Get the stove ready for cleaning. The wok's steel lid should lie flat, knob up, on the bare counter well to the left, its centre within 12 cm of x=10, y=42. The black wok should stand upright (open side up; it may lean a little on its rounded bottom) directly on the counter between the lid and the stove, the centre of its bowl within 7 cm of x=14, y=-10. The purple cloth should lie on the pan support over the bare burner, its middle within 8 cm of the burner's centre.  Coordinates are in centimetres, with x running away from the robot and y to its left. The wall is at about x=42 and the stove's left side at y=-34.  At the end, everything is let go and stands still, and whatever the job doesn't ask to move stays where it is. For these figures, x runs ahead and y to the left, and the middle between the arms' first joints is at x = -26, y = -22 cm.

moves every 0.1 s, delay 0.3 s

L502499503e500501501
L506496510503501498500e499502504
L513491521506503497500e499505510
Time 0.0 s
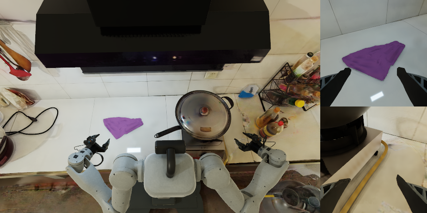C561 R634784353458556572586500550082e606752251 L410782351530556577593503462083e445768249

L519486532509504495500e498508515
L526478542512505494500e497510521
L534472548513506492500e496511525
L541464552515508490500e495512530
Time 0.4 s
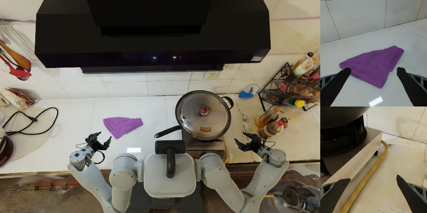C561 R634784353458556572586500550082e606752251 L414779359534549580592501460083e445770253

L547457555517509489500e495512535
L553449555517510489500e495511539
L560442553517512488500e494509543
L566434548517513487500e494507547
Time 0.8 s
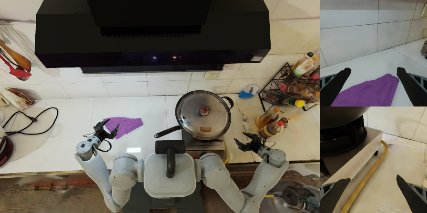C561 R634784353458556572586500550082e606752251 L431765378548527584587497451083e444774264

L571430542516515487500e494504550
L576426534514516487500e493501553
L579425525512517488500e493497554
L583426515511519490500e494492555
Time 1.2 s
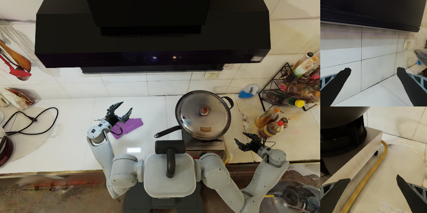C561 R634784353458556572586500550082e606752251 L461737399566494575574493434083e442776283

L585430505509520492500e494488556
L586436496506520495500e494483555
L587444487504520498500e494479553
L587454479503519501500e494475551
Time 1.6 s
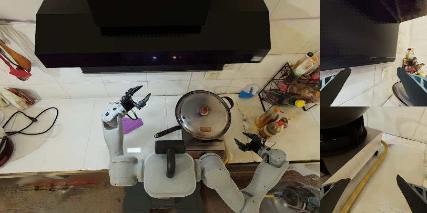C561 R634784353458556572586500550082e606752251 L495709403580475554553492416083e440773304

L585466474501518505500e494471549
L582480470499517509500e494467546
L576492468499515511500e494464543
L569505468498512514500e494462538
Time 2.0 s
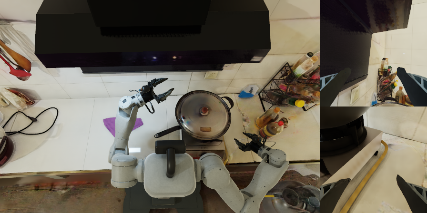C561 R634784353458556572586500550082e606752251 L529693393592476531530492405083e439763323

L561517470497510517500e495461534
L552527474497508519500e495459531
L542536480498505520500e494459526
L532542485498502520500e494460522
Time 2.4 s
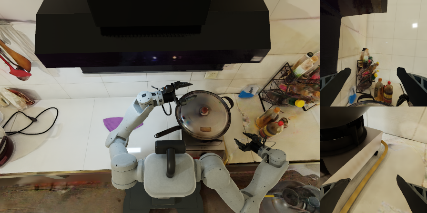C561 R634784353458556572586500550082e606752251 L553696382598493516516492402083e438751336

L522546491499500520500e495461518
L512548496499498520500e495463514
L504546502499497520500e495465512
L497543505500496519500e496467509
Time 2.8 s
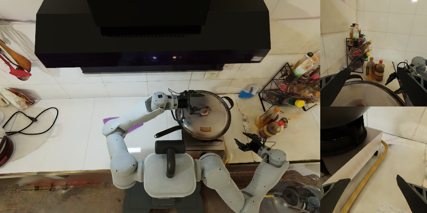C561 R634784353458556572586500550082e606752251 L568713374597520512514492401083e436736345

L492538509501495516500e496470506
L489534510501495514500e496474504
L488528511501496512500e497478503
L488521510501496510500e498483502
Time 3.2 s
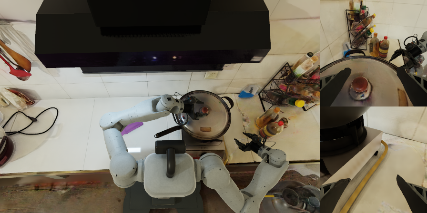C561 R634784353458556572586500550082e606752251 L567733376587547517522496402083e435723350

L490515508501497507500e498487501
L494508505500498504500e499492500
L497503503e499496500
L498500502
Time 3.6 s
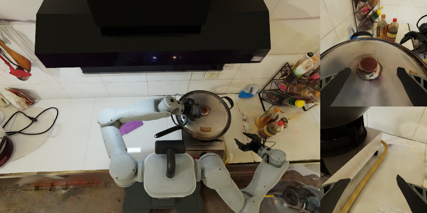C561 R634784353458556572586500550082e606752251 L564741378580556521526499403083e434717351

hold
hold
hold
L504504503501500500483
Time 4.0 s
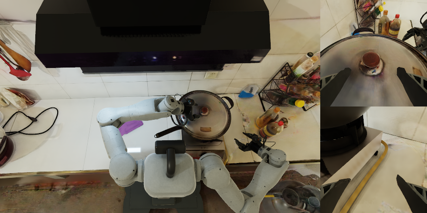C561 R634784353458556572586500550082e606752251 L563741379579557522527499404083e434716351

L508507504501500500483
L512509503500501500491
L513510502e511494505
L513510503e511492505
L508505502
L508505502500500500493
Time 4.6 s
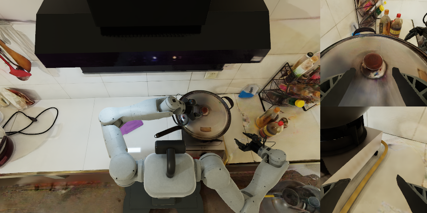C561 R634784353458556572586500550082e606752251 L567745381579557522527500404067e437716352

L511507503500500500493
L513510503
L513510502
L512510501
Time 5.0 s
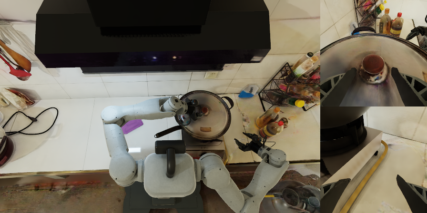C561 R634784353458556572586500550082e606752251 L570747382579557522527500404061e440715353

L509508501
L507506500
L505504500
L505503499
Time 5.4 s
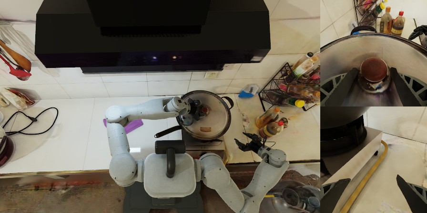C561 R634784353458556572586500550082e606752251 L574750383579557522527500404060e444716354

L503502499500500500460
L502502499500500500460
L501502498499500500460
L501503499499500500460
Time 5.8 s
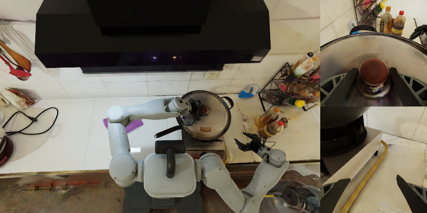C561 R634784353458556572586500550082e606752251 L575751384579557523527500404047e445716354

L501503499499500500460
L501503499499500500460
L500502499e500496500
L500502499e500496500
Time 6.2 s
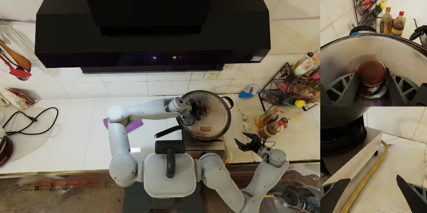C561 R634784353458556572586500550082e606752251 L576751384579557523527500404040e445716354

L499493499
L499484499
L492470497
L486458497
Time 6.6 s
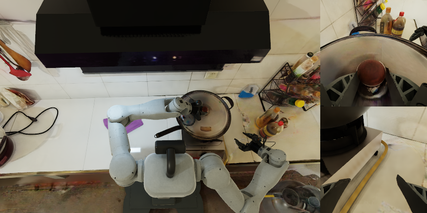C561 R634784353458556572586500550082e606752251 L576750384579557522527499404040e445715354

L474453496503500498490
L466456495503500499490
L464460494e465471485
L467461495502499498490e468469483
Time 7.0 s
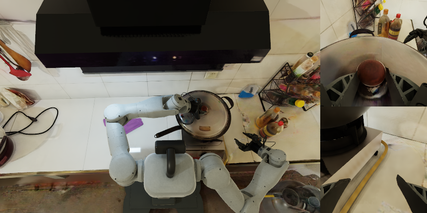C561 R634784353458556572586500550082e606752251 L570740381578559520526498403040e440710353

L474469498503499499490
L481476500503499499490
L492484499
L498489501e496491496
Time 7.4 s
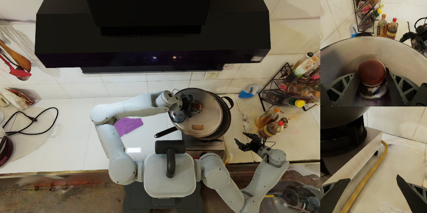C561 R634784353458556572586500550082e606752251 L556727378578559521526499404040e429702348

L500493501e498492498
L500493502
L501493502
L501493502
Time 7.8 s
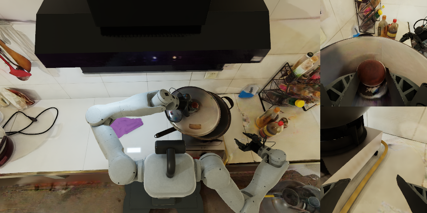C561 R634784353458556572586500550082e606752251 L554726377578559521526499404040e426700347

L500494501
L500497501
hold
hold
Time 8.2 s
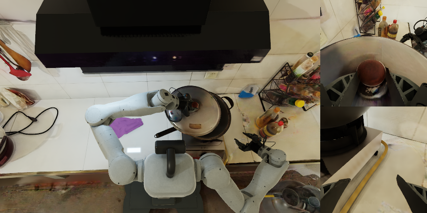C561 R634784353458556572586500550082e606752251 L554725378579558522526500404040e426699347

hold
L497499502e498500499
L489498505500499500490e492500495
L477497512501497499490e483500489
L466496516501495499490e475501482
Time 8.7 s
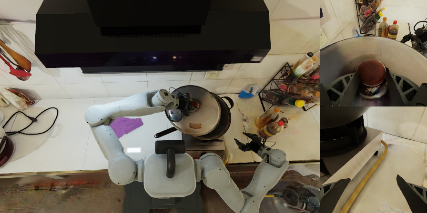C561 R634784353458556572586500550082e606752251 L554724378579557521526500403040e424699346

L455496519501494499490e469502476
L445496519502494500490e465502469
L437497519502492500490e463503461
L431498515501491500490e462504455
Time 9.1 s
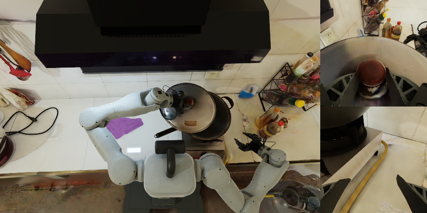C561 R634784353458556572586500550082e606752251 L540722384579556527532501405040e414699337

L426499511501491500490e464506448
L423500506501491500490e467507443
L423502500500490500490e472508439
L425503493500490500490e478509437
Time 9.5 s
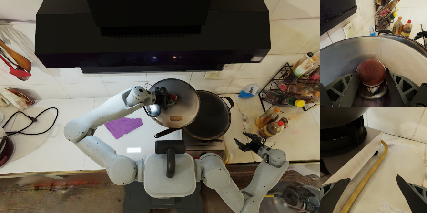C561 R634784353458556572586500550082e606752251 L517721389576555535540503408040e402701323

L429505487499490501490e484510436
L433506484499490501490e490511437
L440507480499490500490e496512440
L447507478498491499490e501511443
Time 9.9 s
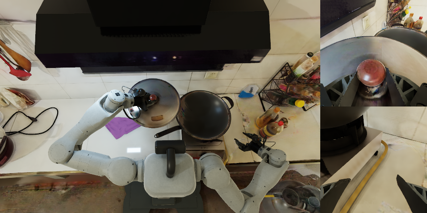C561 R634784353458556572586500550082e606752251 L484723387570556545552503415040e392705296

L455508477497492500490e504510450
L462510479497493500490e507508457
L471508481498494499490e507508465
L480506486499495499490e507506474
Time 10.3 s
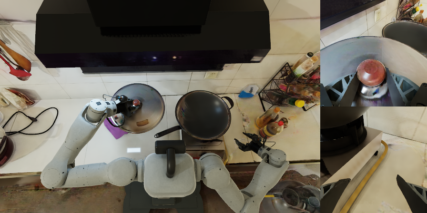C561 R634784353458556572586500550082e606752251 L466725380565556551560502420040e390708278

L489504491e504503485
L496502496e502501495
L499501498
hold
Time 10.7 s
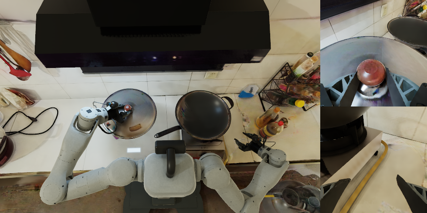C561 R634784353458556572586500550082e606752251 L457727374562557554565501424040e392711267

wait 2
L497502502499499500490e500500501
L487503510500495499490e500502500
L472505522502490497490e501505498
L458508530504485496490e502508496
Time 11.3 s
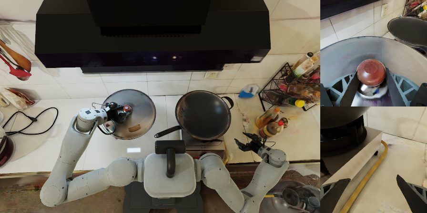C561 R634784353458556572586500550082e606752251 L456727374562557554566500425040e393711265

L442513534504480495490e503510494
L429520535504477494490e503512494
L418529532503473494490e504515494
L410540526502471495490e504517494
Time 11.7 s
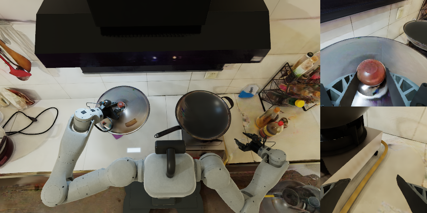C561 R634784353458556572586500550082e606752251 L441730386553551568579500439040e393714264

L405549517502470495490e505518495
L403560506500469496490e505519495
L406569494497469497490e506520496
L414573483496470498490e506520498
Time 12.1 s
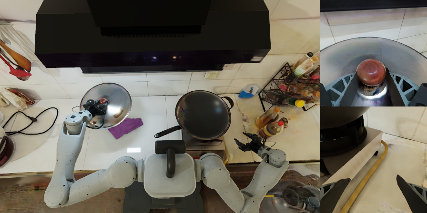C561 R634784353458556572586500550082e606752251 L400749398519545587598495481040e395721262

L423574475495472499490e506520499
L435574468494474500490e506519500
L448568465494477501490e506517501
L461560466494482501490e505515501
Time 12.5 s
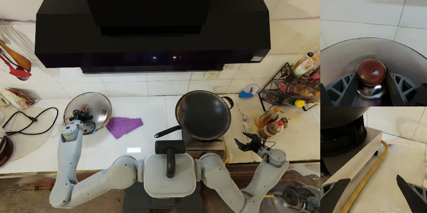C561 R634784353458556572586500550082e606752251 L364779391482551584597494524040e397728261

L471549470495486501490e504512502
L480535477496489501490e503509502
L489520486497494501490e502505501
L496506496e501502501
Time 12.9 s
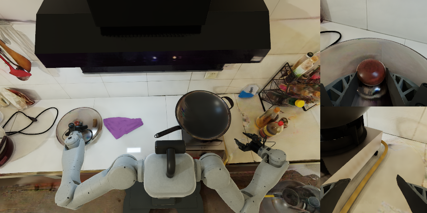C561 R634784353458556572586500550082e606752251 L349800379463556574589498546040e399733261

hold
hold
hold
hold
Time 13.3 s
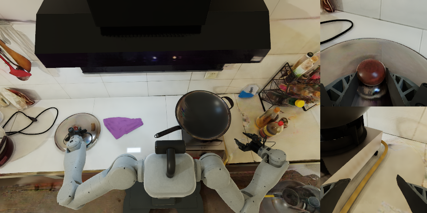C561 R634784353458556572586500550082e606752251 L347805376459558570586500551040e400735262

L500506500
L500512500
L500511500
L501507501
L501508500
L502508499
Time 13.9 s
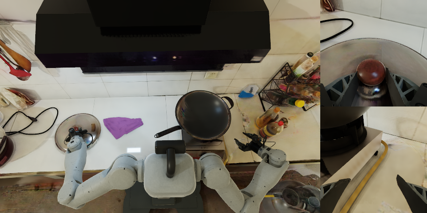C561 R634784353458556572586500550082e606752251 L346808376458557571586500551040e400736262

L502509498
L502508497
L502507497
L503506496499500499523
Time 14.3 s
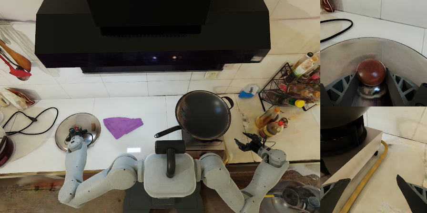C561 R634784353458556572586500550082e606752251 L346809377458556571586500551040e400737263

L503506496499500499523
L502506496498500499520
L502505497
L501503498
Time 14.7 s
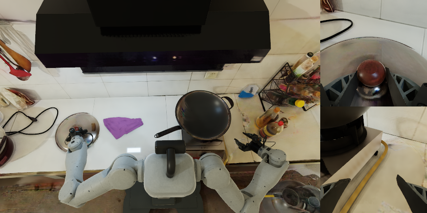C561 R634784353458556572586500550082e606752251 L346809377458556571586500551058e400737263

L501502498
L501502499
L502494497500502499500
L504486495500505499500
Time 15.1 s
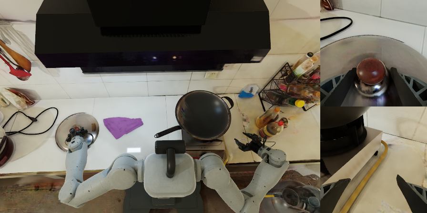C561 R634784353458556572586500550082e606752251 L347810376459557571586500550061e400736262

L509470494500508501496
L514460493500511501500
L520457493500512501495
L522459492500511501500
L530458497500511500500
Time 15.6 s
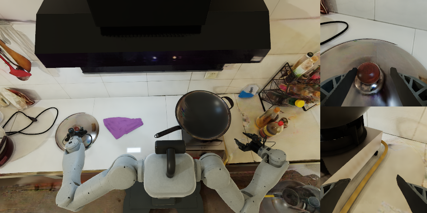C561 R634784353458556572586500550082e606752251 L351799375467557575592499540058e400732257

L533458500500511500500
L531463503501510501500
L526470503501507501500
L514484501500504501500
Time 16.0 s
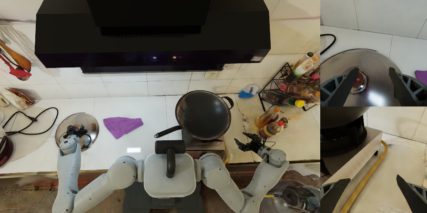C561 R634784353458556572586500550082e606752251 L365781374482558580597499523056e402726249

L504493501
hold
hold
hold
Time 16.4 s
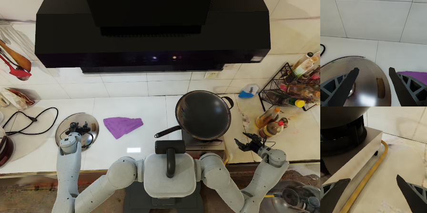C561 R634784353458556572586500550082e606752251 L370776374485558580598500518056e403724247

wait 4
L502497503501501500500e499500501
L508491512502505503500e496498505
L516481526503510506500e490494513
L528472540504516509500e484491521
L541465549505522512500e481488529
L555460554506526514500e479485535
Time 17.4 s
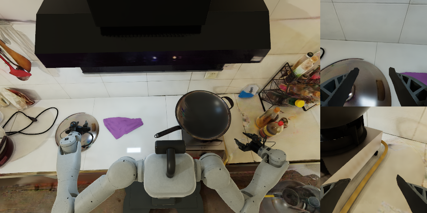C561 R634784353458556572586500550082e606752251 L372772378488555582599504512056e401723249

L569458556506530515500e479482542
L585459555506534517500e480480549
L598461549506538519500e483478555
L610467539506541519500e487477559
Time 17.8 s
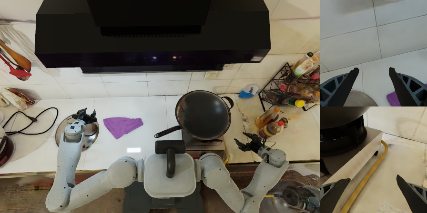C561 R634784353458556572586500550082e606752251 L398755401513547587593526472056e394717265

L618473526506542520500e493477562
L622482512506543521500e499477565
L624492497505545522500e506478567
L618497485505545523500e512477567
